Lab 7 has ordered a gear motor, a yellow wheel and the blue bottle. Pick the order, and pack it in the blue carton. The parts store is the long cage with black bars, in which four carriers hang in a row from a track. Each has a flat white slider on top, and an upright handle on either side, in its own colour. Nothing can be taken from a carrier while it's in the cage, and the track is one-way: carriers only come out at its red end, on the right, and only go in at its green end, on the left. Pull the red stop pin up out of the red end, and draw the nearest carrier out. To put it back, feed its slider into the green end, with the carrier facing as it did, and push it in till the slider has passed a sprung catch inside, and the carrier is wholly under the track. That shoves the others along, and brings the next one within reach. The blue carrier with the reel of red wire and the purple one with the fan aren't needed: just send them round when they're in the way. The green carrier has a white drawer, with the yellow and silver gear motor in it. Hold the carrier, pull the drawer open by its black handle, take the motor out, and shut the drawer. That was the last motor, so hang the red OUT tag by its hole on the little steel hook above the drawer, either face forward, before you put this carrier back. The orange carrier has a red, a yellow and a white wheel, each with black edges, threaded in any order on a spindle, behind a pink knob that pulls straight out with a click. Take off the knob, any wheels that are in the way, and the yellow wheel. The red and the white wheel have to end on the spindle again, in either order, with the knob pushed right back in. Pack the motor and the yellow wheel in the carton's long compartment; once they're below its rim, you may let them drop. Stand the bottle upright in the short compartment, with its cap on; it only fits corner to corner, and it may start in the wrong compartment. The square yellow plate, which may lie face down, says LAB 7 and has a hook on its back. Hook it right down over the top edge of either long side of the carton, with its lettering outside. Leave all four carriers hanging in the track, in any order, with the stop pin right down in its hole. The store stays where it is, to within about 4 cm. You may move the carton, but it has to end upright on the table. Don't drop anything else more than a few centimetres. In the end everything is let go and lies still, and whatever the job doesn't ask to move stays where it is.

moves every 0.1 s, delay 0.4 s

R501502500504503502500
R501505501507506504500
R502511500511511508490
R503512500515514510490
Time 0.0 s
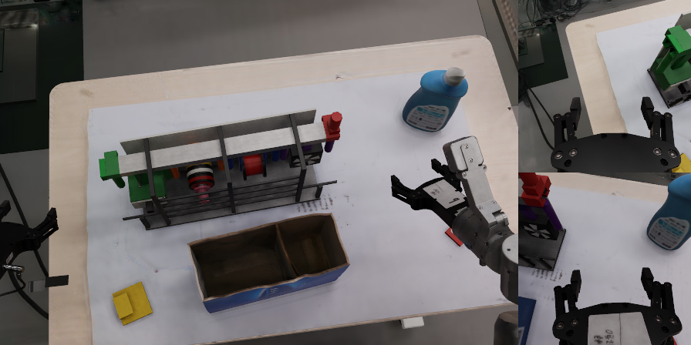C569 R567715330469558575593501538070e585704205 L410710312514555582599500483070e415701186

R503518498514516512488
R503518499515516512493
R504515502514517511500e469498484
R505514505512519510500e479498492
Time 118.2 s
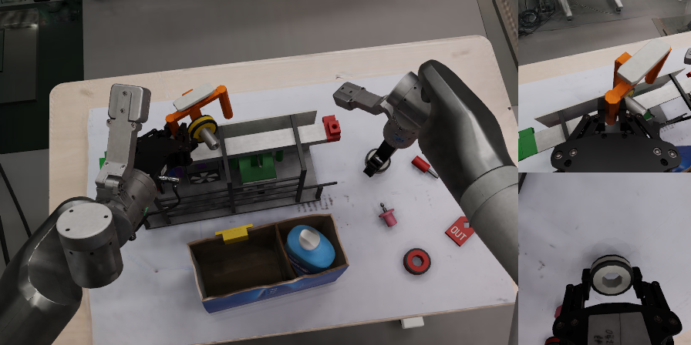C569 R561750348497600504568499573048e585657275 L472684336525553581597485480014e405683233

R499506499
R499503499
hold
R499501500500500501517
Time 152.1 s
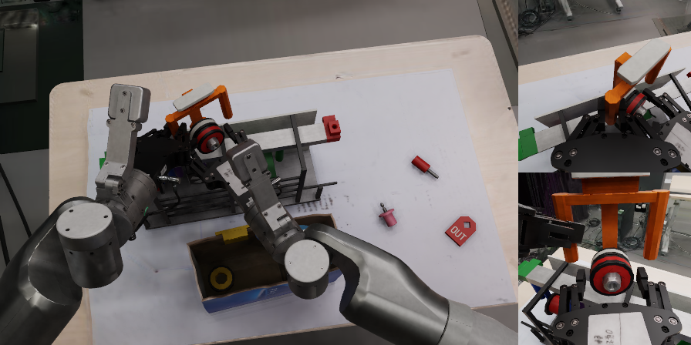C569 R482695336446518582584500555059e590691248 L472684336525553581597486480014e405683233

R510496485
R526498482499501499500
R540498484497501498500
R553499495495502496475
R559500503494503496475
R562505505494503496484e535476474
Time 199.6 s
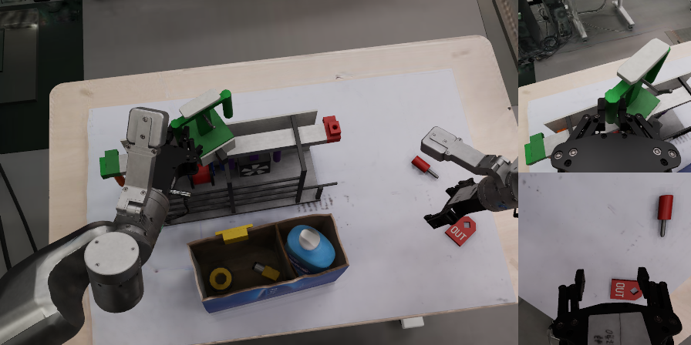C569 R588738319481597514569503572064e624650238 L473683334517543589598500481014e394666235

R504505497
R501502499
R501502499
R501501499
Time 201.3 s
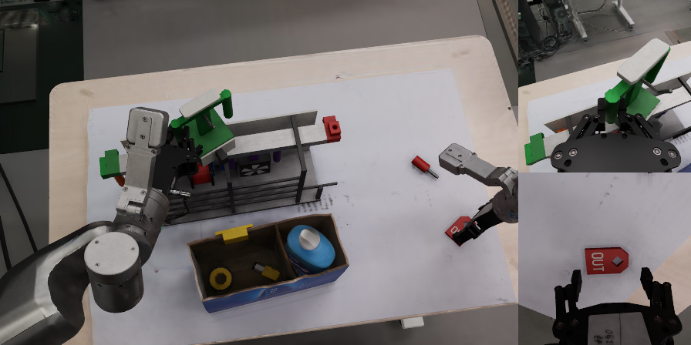C569 R600748315494600507574500567069e622653240 L473683334517543589598500481014e394666235

R500506499
R500506499
R500507500
R500508500
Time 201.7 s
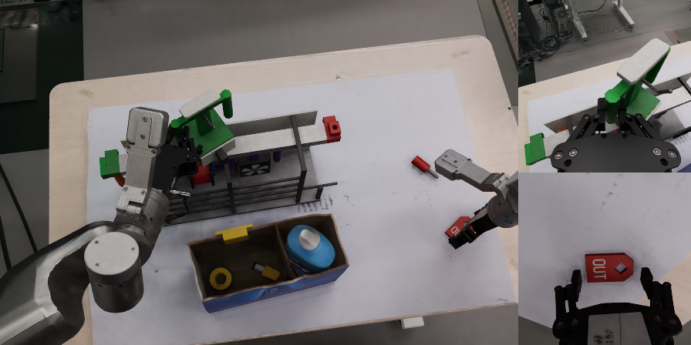C569 R600752315494600507574500567069e622655240 L473683334517543589598500481014e394666235

R500505500
R500503499
hold
R500501500500500500460
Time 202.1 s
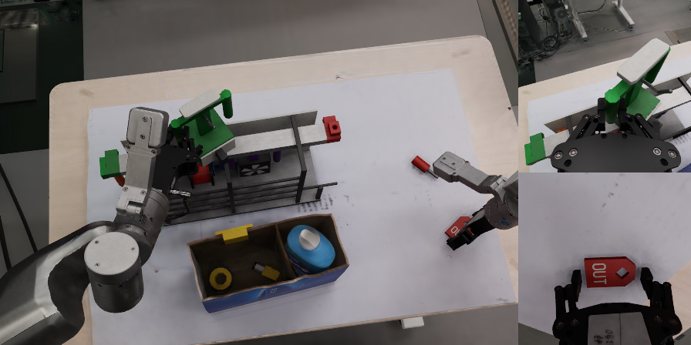C569 R600755315494600507574500567069e621656241 L473683334517543589598500481014e394666235

R500500500500500500460
R500500500500500500460
R500500500500500500460
R500500500500500500460
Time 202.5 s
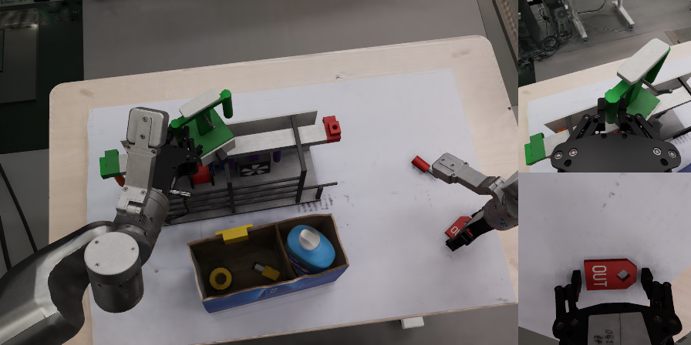C569 R600755315494600507574500567057e621656241 L473683334517543589598500481014e394666235

R500500499500500500460
hold
hold
hold
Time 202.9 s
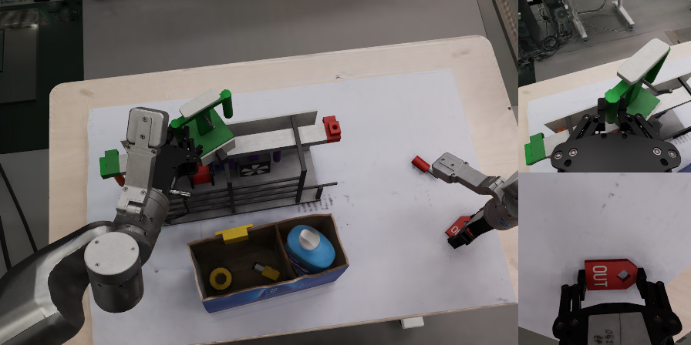C569 R600755315494600507574500567056e621656241 L473683334517543589598500481014e394666235

hold
R499488500
R498476501501499500490
R482465506507491498490
R465460509512484496490
R451460509513480496490
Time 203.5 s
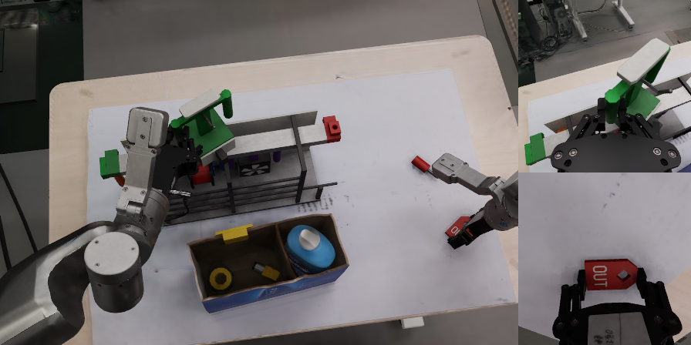C569 R600754314494600506574501567056e622655240 L473683334517543589598500481014e394666235

R451462509514480496490
R450463509515480496490
R451463508515480496490
R450463508514480496490
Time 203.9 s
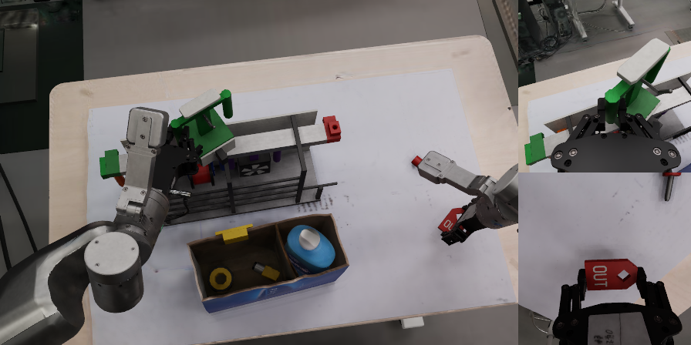C569 R588740316496598518560488579056e624651237 L473683334517543589598500481014e394666235

R450463508514480496490
R448464507514479496490
R449465507514479496490
R449465507514479496490
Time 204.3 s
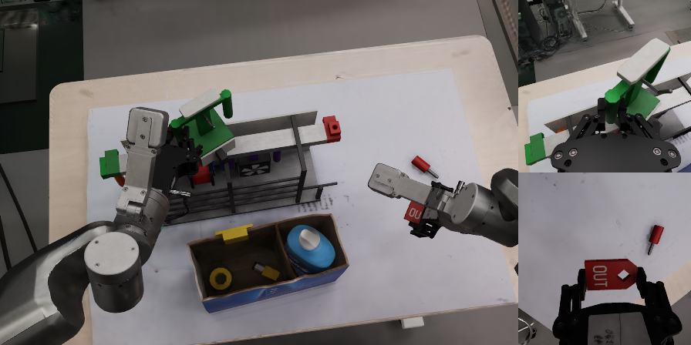C569 R568725319494593537534467588056e624649237 L473683334517543589598500481014e394666235

R449464506514480495490
R448464506514480495490
R448464507514479496490
R449464507514479496490e487503521
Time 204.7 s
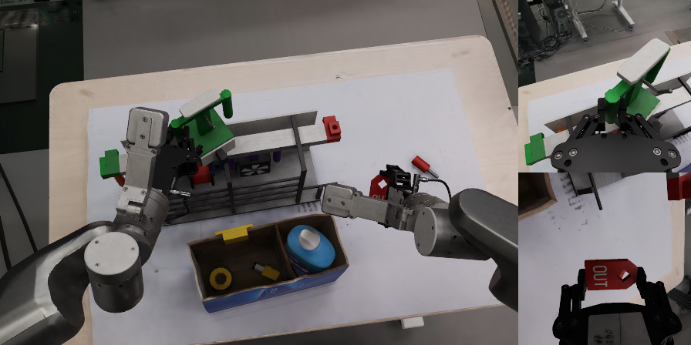C569 R548711321486584553505448585056e622649242 L473683334517543589598500481014e394666235

R450464507514480496490e485503522
R449464506514480496490
R450463507515480496490
R450463507514480496490
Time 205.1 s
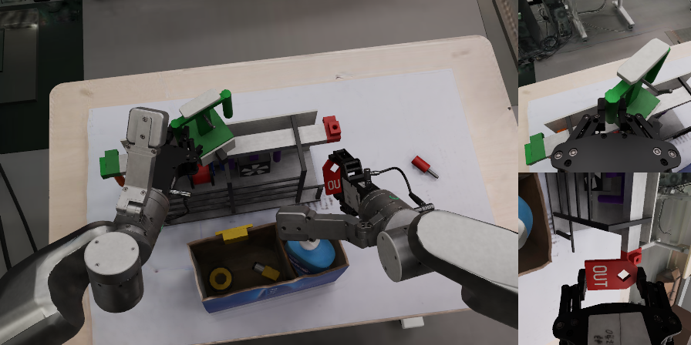C569 R527696323474573563477432570056e617648251 L473683334517543589598500481014e394666235

R451464507514481495490
R453469510514482495490
R454476511512483496490
R472493512507491498490e484505514
